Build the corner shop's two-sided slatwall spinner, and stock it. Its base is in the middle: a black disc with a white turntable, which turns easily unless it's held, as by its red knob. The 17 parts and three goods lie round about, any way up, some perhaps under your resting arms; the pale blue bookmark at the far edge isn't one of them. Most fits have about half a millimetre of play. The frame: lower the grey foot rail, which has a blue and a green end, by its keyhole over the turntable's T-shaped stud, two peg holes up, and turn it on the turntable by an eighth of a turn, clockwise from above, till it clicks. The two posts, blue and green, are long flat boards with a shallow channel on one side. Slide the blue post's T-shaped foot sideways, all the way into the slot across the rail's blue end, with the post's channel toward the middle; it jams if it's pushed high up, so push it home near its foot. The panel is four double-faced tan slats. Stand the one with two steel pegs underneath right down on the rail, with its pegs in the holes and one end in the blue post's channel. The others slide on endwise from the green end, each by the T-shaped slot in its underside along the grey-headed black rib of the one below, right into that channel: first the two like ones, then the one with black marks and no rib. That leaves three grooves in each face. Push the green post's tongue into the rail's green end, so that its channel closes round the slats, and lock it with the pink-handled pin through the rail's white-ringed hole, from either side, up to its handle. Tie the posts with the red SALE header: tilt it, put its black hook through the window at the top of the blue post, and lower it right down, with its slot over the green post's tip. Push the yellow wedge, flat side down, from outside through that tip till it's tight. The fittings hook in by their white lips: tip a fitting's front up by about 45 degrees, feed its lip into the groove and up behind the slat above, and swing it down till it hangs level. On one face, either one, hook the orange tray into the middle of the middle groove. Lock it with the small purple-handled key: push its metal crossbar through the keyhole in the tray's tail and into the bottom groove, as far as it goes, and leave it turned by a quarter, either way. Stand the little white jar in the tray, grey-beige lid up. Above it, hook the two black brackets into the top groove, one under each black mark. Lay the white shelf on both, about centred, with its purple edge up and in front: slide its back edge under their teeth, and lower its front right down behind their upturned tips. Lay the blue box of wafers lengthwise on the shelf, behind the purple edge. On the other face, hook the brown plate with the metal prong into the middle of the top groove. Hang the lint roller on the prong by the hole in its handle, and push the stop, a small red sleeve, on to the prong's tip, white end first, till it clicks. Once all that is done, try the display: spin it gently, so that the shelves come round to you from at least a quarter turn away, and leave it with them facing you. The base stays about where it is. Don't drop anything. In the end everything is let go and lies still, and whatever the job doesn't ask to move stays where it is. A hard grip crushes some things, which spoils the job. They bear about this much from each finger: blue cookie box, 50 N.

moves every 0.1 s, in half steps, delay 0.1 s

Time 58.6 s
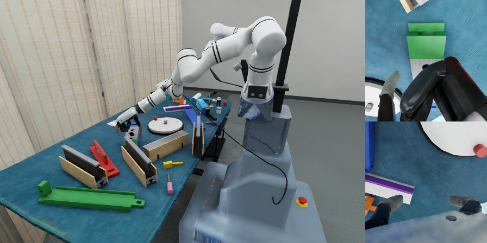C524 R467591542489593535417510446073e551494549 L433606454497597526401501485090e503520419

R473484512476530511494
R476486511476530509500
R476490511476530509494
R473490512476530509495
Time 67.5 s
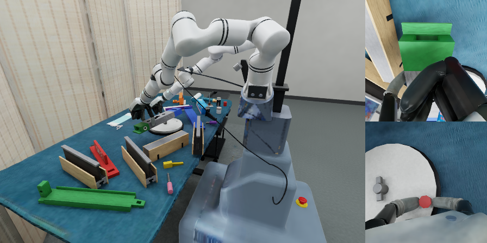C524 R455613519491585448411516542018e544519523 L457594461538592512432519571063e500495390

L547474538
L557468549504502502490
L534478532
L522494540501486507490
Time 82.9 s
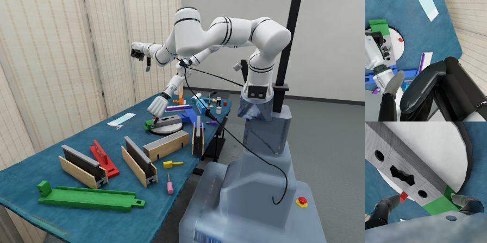C524 R461604495481587546464537414085e540506518 L449530497495581559457445572076e502494385

R499502506
R501502507
R502502505
R500502504
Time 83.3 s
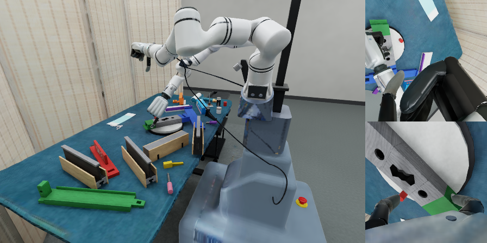C524 R461604495481587546464537415085e540507518 L449530497495581559457445572076e502494385

R498500504
hold
hold
R497500507500504500500
R492500509500508500500
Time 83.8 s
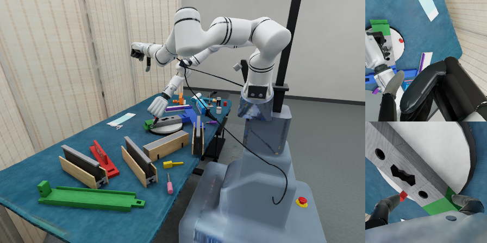C524 R460604496481587546463537415086e540507518 L449530497495581559457445572076e502494385

R487500514502512501500
R487500514502512501500
R487500516502514501500
R485500520502516501500
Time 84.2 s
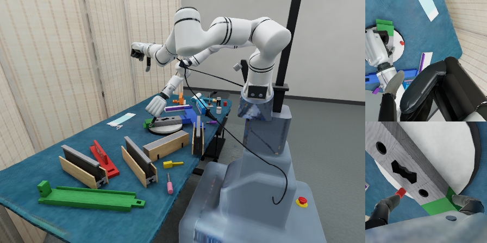C524 R458604499486587548456537419086e540508517 L449530497495581559457445572076e502494385

R486498527502520501500
R487498531502524501500
R489498536502526501500
R490500537502526501500
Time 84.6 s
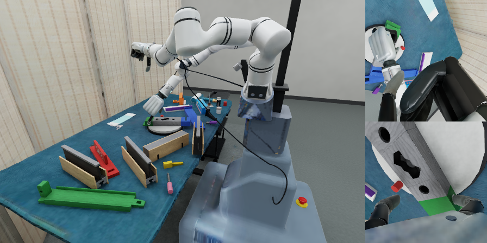C524 R456604505494587549443538427086e540508515 L449530497495581559457445572076e502494385

R496500540502528501500
R500498539502526501500
R507498540502526501500
R509498541502526501500
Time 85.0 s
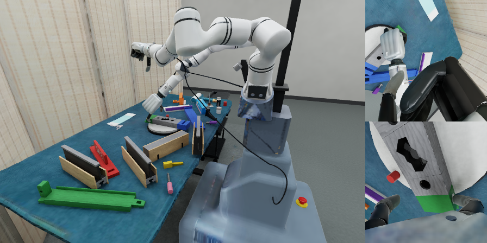C524 R456605513505587549429538440086e540507512 L449530497495581559457445572076e502494385

R514498539502528501500
R518496538502528501500
R524496536502528501500
R527496533502528501500
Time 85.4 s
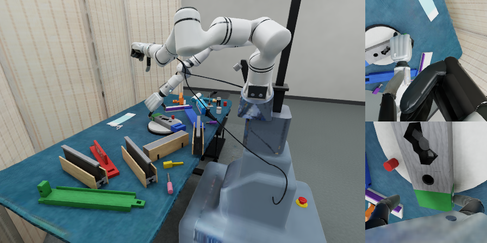C524 R460605521515587548418538457086e540504510 L449530497495581559457445572076e502494385

R533498529500528500500e499478491
R536498528500526500500e499478493
R540498519497530501500
R540496517502526501500
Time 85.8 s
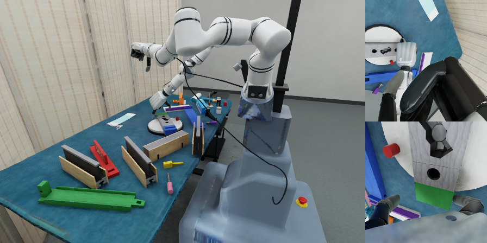C524 R467605527524587543411538474086e539500507 L449530497495581559457445572076e502494385

R543498512502528501500
R544498508502528501500
R548500501500528500500
R550502495498528499500
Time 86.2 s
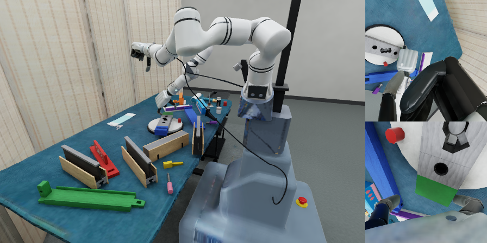C524 R476604530532587538407537493086e540497502 L449530497495581559457445572076e502494385

R548500490500526500500
R545500487500526500500
R542502483500524500500
R541502481498522499500
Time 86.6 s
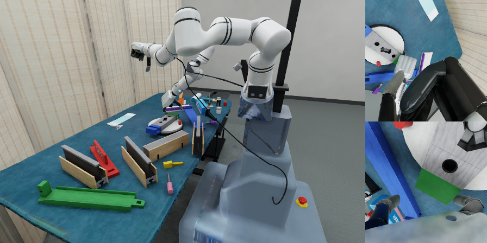C524 R485604529539587531408537511086e541495498 L449530497495581559457445572076e502494385

R538502477498520499500e502498494
R534502476500520500500
R528502475498520499500
R523502477498516499500
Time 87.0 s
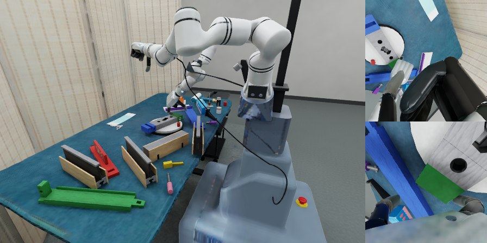C524 R492604525543587525411537525086e541495496 L449530497495581559457445572076e502494385

R514502482500510500500
R512502483500508500500
R512502483498508499500
R512502483498506499500
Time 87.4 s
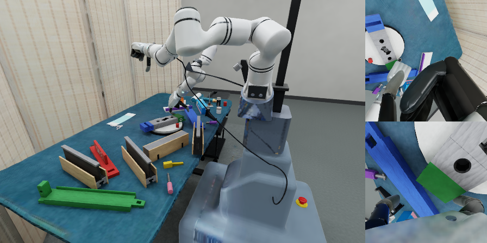C524 R495604522545587521413537532086e542495494 L449530497495581559457445572076e502494385

R507502488
R507502488499506502500
R509502484499508502500
R509502484
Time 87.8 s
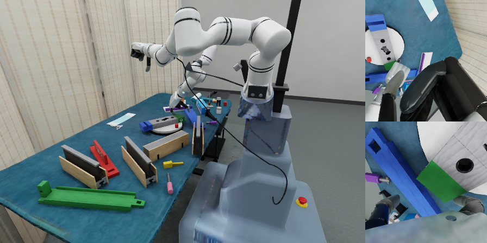C524 R497604521546587519414537536086e542496493 L449530497495581559457445572076e502494385

R505502489498502499500
R504502491
R501504492
R501504494
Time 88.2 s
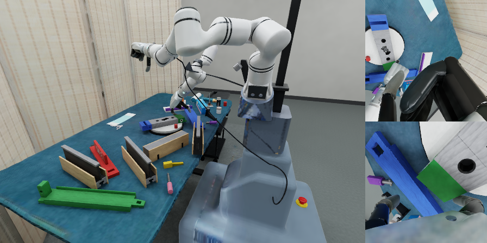C524 R498604520546587519415537538086e542496492 L449530497495581559457445572076e502494385

R501502494
R502502494
R502502496
hold
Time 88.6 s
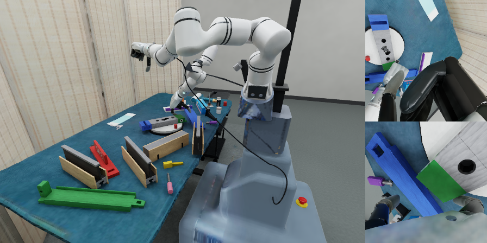C524 R498604519546587518415537537087e542496492 L449530497495581559457445572076e502494385

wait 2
R491500507500494500500 L517522492500498496500
R484498517500486500500 L536546483499496491500
R480496526501482503500 L544560478498498488500
R491492531502482505500 L542558479500496485489
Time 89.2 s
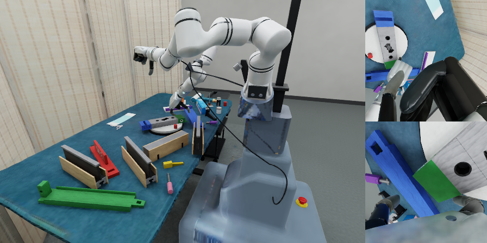C524 R496605520545587520413537532087e542495493 L454535495497581558454447571076e503495383

R503488528501480507500 L540558478499494482489
R507486525501476507500 L539558480499494482500
R517484527504474506496 L537558479498492480488
R526484526504476506500 L537562481499492478488
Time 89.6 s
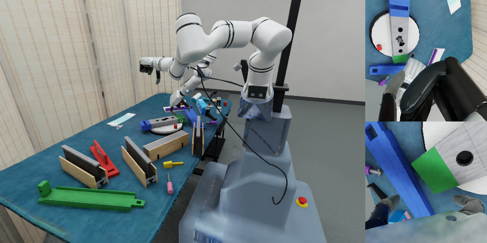C524 R497603524536591523407532519087e543490491 L461547491504582558445454569067e503499381

R526486524504476506500e492482534 L535560480499492478500
R530490522503476508495 L534564482499492478491
R538496518501478509495 L533564484499492478490
R540498517501478509500 L533566484497492477500
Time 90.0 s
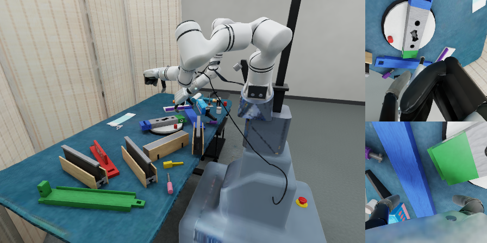C524 R503601528526592528404526504085e542488496 L468559487514581558434464566050e504503380

R536510518501478509500 L530564485498492480493
R533524519502478510500 L527566488498494480493
R535532520501478509500 L527568488499494478500e501526507
R520518513500488504500 L524568489498492480500
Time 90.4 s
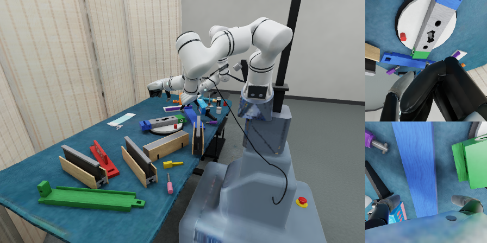C524 R510604531515594531402519489084e540495502 L474573485523578558426475563040e505509381

R508504508 L524570491497492481500
R496498500 L523570492498494480500
R496498500 L520572493497494481500
L521572496497494481500
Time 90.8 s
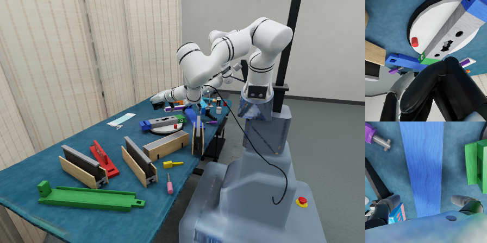C524 R512606532513594531403518486084e540500504 L478586483531575558420487559040e505516383

L523572497499494482500
L519572502498496484500
L519566506499496487500
L517554507498498490500
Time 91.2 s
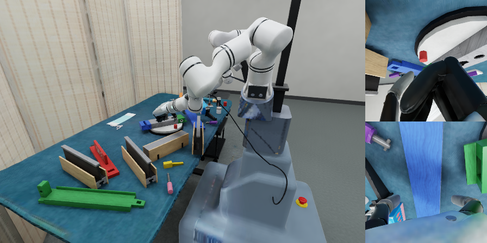C524 R512606532513594531403518486084e540500504 L482601483537572559417497556040e508524385

L512534503498500495500
L510522511
L514522517
L514520517
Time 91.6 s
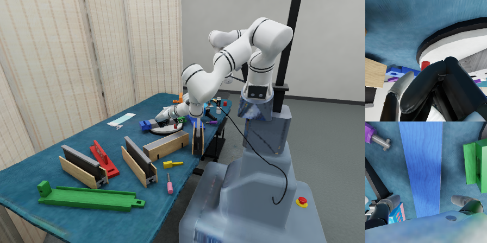C524 R512606532513594532403518486084e540500504 L484608485539571559416500555040e509529388

L509516515
L506514511
L508510508
L506508507
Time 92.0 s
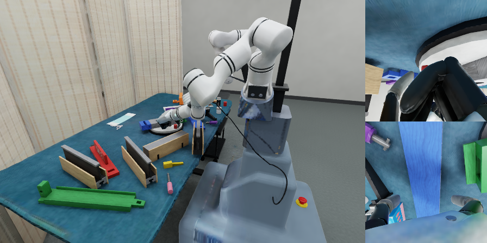C524 R512606532513594532403518486083e540500504 L486611487539571559416500555040e510532391

L505508509
L507510509
L507510509
L504506506
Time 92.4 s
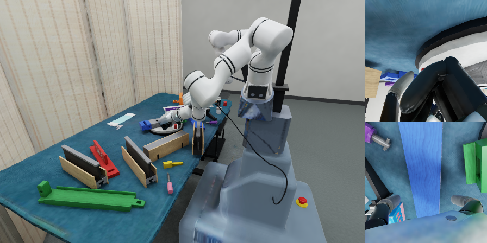C524 R512606532513594532403518486083e540500504 L487613489539571559416500555040e511534392

hold
L502500501500500500462
L502500501500500500462
L502500501501500498487
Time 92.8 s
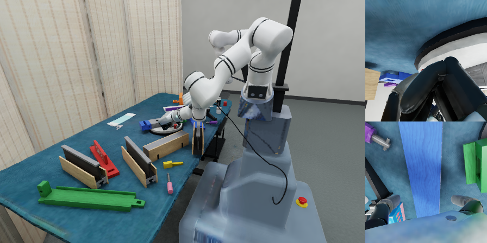C524 R512606532513594532403518486083e540500504 L487613489538571559416500555018e511534393

L502500501501500498487
L502500501500500500487
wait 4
R504518506
R506530511
R510534513
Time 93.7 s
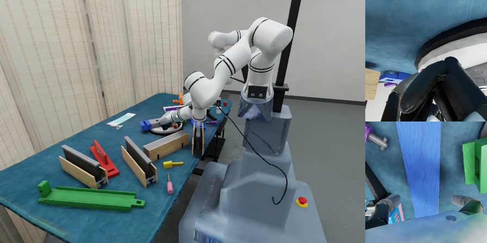C524 R512608532512594532403518486083e540502504 L487613489538571559416500555018e511534393

R504526511
R504518506
R507516505
R507516505
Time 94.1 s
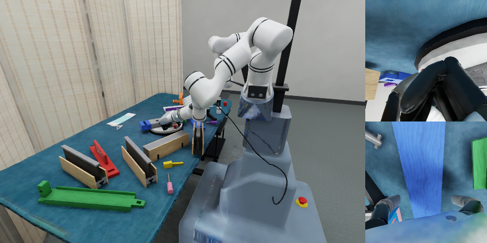C524 R512612534513594532403518486083e540507506 L487613489538571559416500555018e511534393

R506516507e500516520
R503512503e499510522
R503512503
R503512503
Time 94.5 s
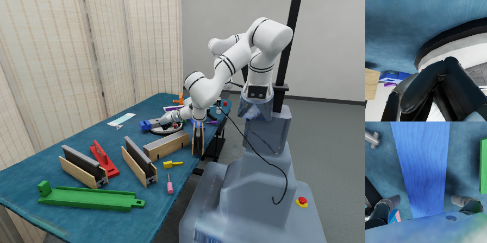C524 R513615535513594532403518486083e540509508 L487613489538571559416500555018e511534393

R505510504
R504506502500500500460
R502504501500500500460
R504504500498500499460
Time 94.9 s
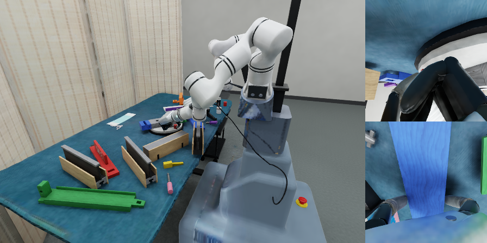C524 R513616536512594532403518486060e540510509 L487613489538571559416500555018e511534393

R504504500498500499460
R504504500501500498460
R504504500
R504504500
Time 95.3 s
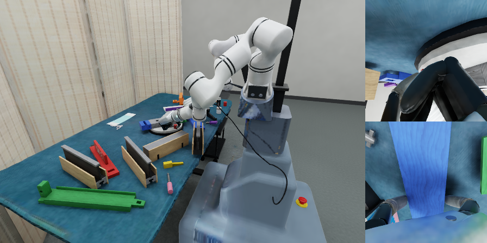C524 R513616536512594532403517485060e540510509 L487613489538571559416500555018e511534393

R504504500
R504504500
R504504500
R504504500
R504504500
R504504500
R504504500
R504504500
R504504500
R504504500
R504504500
R504480500
R504458500
R496444500
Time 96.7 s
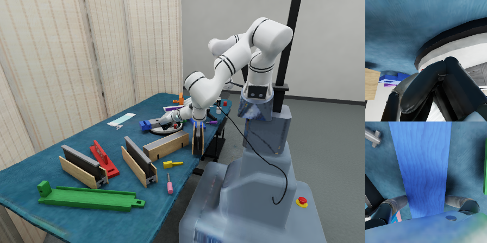C524 R514614536514594532403519486060e540508509 L487613489538571559416500555018e511534393

R496442500
R498466499
R496488498
hold
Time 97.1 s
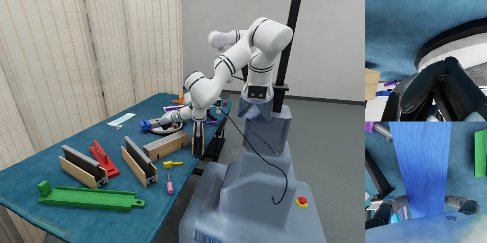C524 R514606536513594533403519485060e539500508 L487613489538571559416500555018e511534393

hold
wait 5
R462470508504500515490
R425440513507498529490
R407422503504500537490
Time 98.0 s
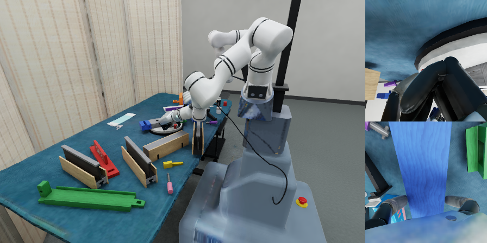C524 R509602536507594534402512486060e539500508 L487613489538571559416500555018e511534393

R414422493499502537490
R422428475489504536490
R430432465479506533490
R443442460475508528490e500478520
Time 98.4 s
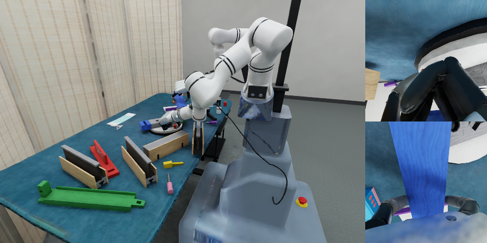C524 R492587533484594530402487488060e539496508 L487613489538571559416500555018e511534393

R450448459471508527490e501482522
R458456462468510523490
R459456463469510521490
R460456466468510519490
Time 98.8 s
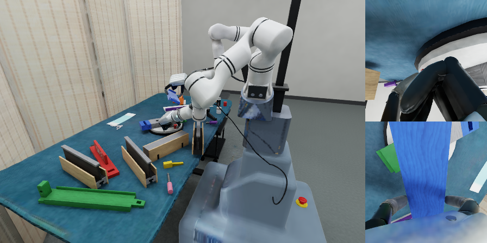C524 R482576525468594511405468500060e540492511 L487613489538571559416500555018e511534393

R461458468466510518490
R462458473465510520490
R464458473468512519490
R462454477468512519490
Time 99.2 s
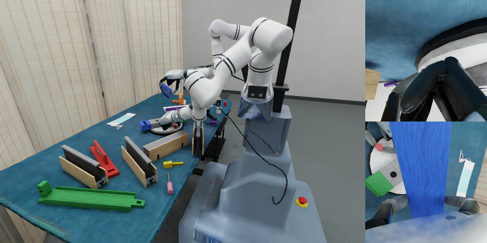C524 R474568518455589491411457516060e540489514 L487613489538571559416500555018e511534393

R460452476465510520490e502494525
R460454483466510518490e502498527
R460454481466512518490
R460456481466512518490
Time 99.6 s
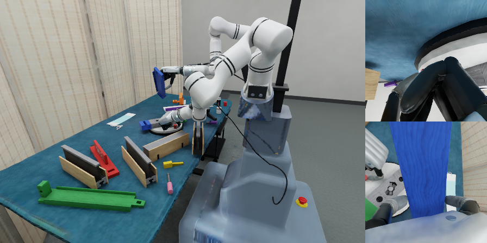C524 R466558513443578474419452534060e540488517 L487613489538571559416500555018e511534393

R460460481466512518490
R462464482467512516490
R464470478465510515490
R465478474464510513490
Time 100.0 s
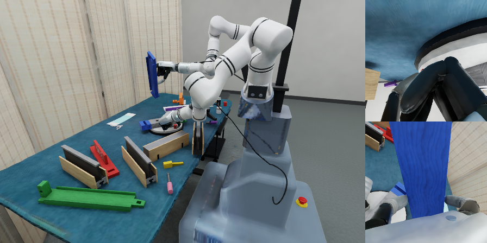C524 R458550509431562462429453553060e540489518 L487613489538571559416500555018e511534393

R468484473465510511490
R471496461463510510490
R473506456462510508490
R481524444462508503490e498544480
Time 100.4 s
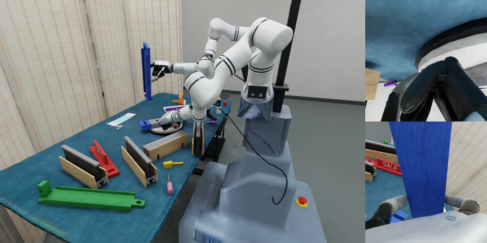C524 R452547503423544454437464569060e540493516 L487613489538571559416500555018e511534393

R488532438463506499490e498548475
R495528456477504499490
R501530461482504497490
R504538451480504496490
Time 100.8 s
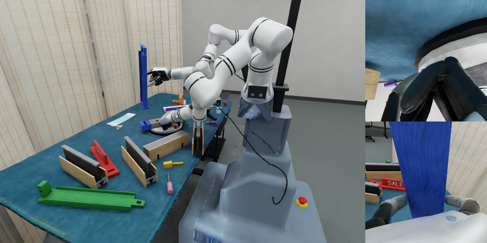C524 R450552493421534449441480578060e539501511 L487613489538571559416500555018e511534393

R508550440476502494490
R505530463486500496490
R510530467490500493490
R515540461488502493490
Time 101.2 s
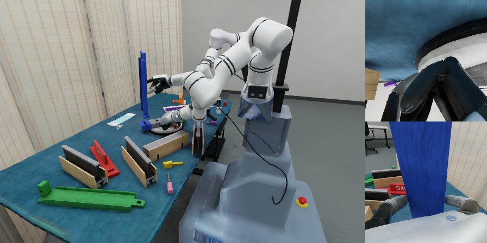C524 R451560484421530446442492581060e540506505 L487613489538571559416500555018e511534393

R520552450486500492490
R513536464492500494490
R509530480493500495490
R508532486493500495490
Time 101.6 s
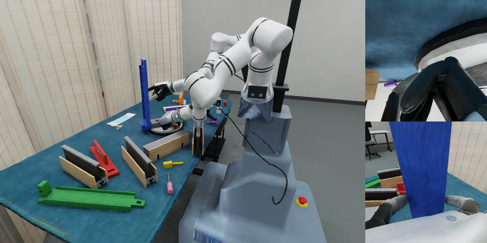C524 R454568477422530445442501582060e542511500 L487613489538571559416500555018e511534393

R508534486493500495490
R506526492
R499516502
R494510508
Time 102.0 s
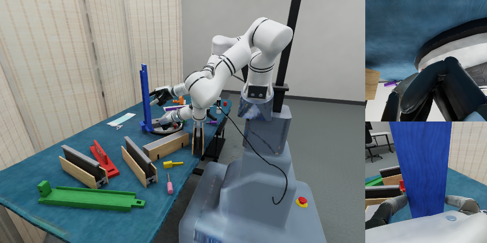C524 R455573475423530444442506582060e542513499 L487613489538571559416500555018e511534393

R492508514
R494508513
R495508511
R493508510
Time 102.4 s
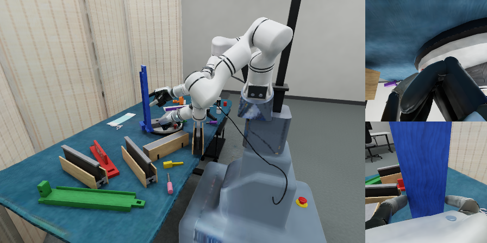C524 R454575477423530444443506582060e542514500 L487613489538571559416500555018e511534393

R494506508e499494497
R498504506e500492496
hold
hold
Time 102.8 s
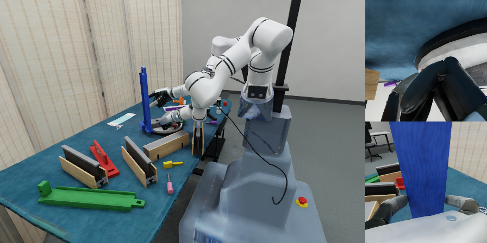C524 R454576479423530444443506582060e542514500 L487613489538571559416500555018e511534393

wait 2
R498498495499496502490
R495498491499494502490
R497500497
hold
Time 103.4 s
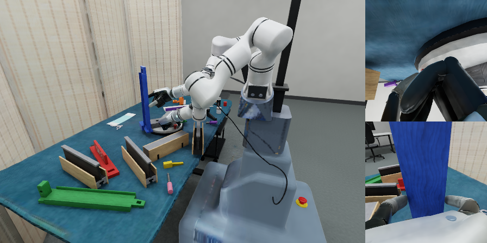C524 R453576477424529442440505580060e542514500 L487613489538571559416500555018e511534393

hold
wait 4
R498500499
R498500499498498499490
R498502504
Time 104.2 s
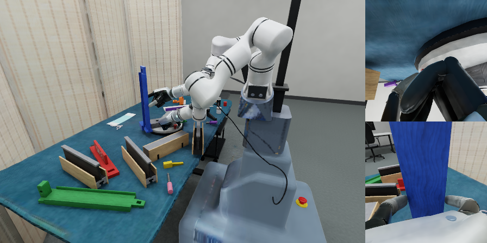C524 R453576478424529441440505580060e542514501 L487613489538571559416500555018e511534393

R495502511
R494500508
R495498507
R493498510
